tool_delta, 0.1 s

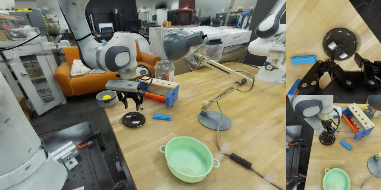R -75 378 547, 0 100 0, -95 0 32, 58. Camera 455, -3 49 87, 100 5 0

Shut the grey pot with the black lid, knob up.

R507492513500500500501
